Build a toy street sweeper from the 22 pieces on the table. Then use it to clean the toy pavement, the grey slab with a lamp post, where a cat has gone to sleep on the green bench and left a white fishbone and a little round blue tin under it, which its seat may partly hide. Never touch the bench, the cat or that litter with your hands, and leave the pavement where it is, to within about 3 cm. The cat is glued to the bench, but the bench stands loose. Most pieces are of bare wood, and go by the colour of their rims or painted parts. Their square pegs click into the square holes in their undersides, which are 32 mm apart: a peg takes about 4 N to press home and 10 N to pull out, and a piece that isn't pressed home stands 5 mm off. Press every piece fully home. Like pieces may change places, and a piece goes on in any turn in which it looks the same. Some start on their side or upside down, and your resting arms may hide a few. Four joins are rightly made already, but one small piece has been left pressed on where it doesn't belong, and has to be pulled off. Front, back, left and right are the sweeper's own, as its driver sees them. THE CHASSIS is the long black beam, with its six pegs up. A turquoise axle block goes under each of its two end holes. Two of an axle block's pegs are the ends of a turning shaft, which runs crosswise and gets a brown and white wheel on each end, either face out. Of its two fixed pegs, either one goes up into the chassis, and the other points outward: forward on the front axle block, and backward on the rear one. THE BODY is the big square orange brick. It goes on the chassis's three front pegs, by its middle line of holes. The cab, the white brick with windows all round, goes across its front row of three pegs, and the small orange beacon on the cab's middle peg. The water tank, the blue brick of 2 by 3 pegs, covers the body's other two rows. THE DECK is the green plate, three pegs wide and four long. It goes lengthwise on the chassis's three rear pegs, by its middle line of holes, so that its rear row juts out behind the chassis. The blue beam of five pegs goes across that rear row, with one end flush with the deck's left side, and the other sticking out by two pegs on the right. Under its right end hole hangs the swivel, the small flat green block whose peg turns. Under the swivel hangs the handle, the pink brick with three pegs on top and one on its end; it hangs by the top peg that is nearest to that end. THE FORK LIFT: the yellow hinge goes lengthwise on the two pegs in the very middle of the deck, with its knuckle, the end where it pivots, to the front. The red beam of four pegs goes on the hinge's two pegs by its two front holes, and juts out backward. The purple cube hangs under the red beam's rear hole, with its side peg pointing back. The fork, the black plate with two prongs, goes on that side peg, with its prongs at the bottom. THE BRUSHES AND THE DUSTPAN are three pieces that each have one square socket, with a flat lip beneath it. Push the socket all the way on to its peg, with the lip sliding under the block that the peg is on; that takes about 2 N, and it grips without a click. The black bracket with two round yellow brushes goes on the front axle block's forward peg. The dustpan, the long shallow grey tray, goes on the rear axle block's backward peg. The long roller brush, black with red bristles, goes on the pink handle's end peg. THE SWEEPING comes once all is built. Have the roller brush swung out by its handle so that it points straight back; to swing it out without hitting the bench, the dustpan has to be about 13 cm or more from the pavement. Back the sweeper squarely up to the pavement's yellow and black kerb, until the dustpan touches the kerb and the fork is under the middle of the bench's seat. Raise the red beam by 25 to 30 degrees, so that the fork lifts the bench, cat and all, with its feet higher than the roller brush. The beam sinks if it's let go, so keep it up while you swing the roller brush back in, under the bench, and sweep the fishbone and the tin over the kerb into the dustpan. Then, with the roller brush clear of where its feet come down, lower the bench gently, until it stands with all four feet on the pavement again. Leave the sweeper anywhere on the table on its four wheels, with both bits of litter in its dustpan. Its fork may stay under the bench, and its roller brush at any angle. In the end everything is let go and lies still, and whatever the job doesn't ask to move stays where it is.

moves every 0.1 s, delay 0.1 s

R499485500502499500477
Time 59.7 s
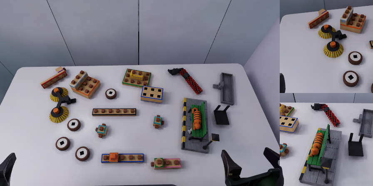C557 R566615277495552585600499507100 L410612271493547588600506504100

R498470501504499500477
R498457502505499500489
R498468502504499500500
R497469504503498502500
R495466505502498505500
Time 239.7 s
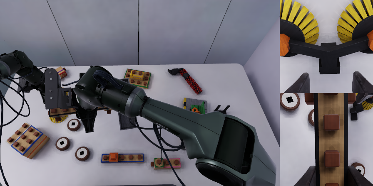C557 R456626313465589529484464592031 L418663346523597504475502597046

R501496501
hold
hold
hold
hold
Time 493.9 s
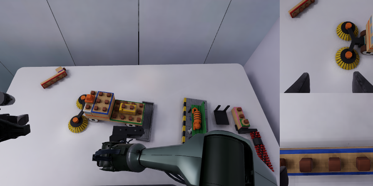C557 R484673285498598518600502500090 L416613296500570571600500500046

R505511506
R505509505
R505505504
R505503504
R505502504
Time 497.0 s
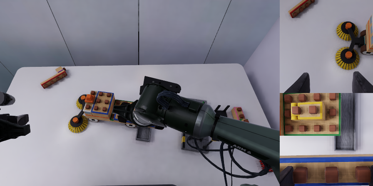C557 R503630306488595529598516487077 L416613296500570571600500500046

R542461521506500503490
R537467517506500503490
R534471515506500502490
R522479509505499502490
R523481507504499501490
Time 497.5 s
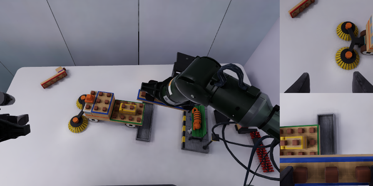C557 R520617316487592537597520485077 L416613296500570571600500500046

R528482507505499500490
R535480509505499499490
R525485505504499500490
R526487503503499499490
R531488502504499498490
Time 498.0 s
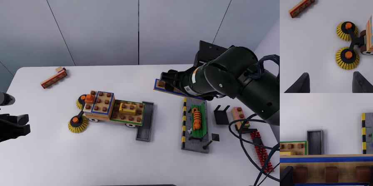C557 R532611320489590543597519485077 L416613296500570571600500500046

R538487503504499497490
R527489501503499498490
R527491500503498497490
R532493498502499495490
R539493498502499494490
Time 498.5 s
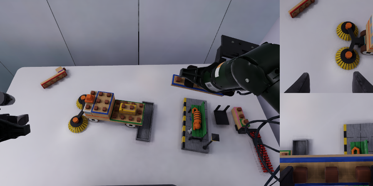C557 R546608322493588547598515485077 L416613296500570571600500500046

R527494498502499496490
R527497496501498496490
R531500494500498495490
R538501493499498493490
R526499495500498495490
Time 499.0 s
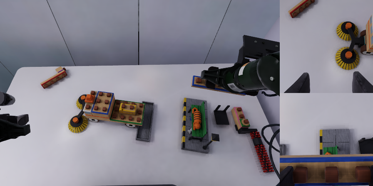C557 R562608322501588547599507484077 L416613296500570571600500500046

R525503493498498495490
R528508490496498495490
R534512488495497494490
R523508491496497496490
R519512491495496497490
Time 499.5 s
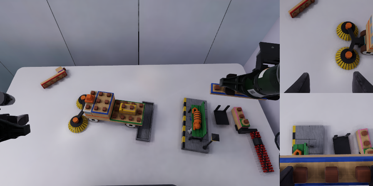C557 R576612318509590542599497485077 L416613296500570571600500500046

R520517489493496498490
R525524487490496498490
R516517491493496499490
R512523494492496501490
R511529495491495502490
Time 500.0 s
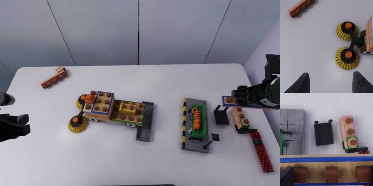C557 R586620313512594532599491488077 L416613296500570571600500500046

R513537495489495503490
R508526499493496503490
R505526507496496504490
R504529513498496504490
R504537516498496505490
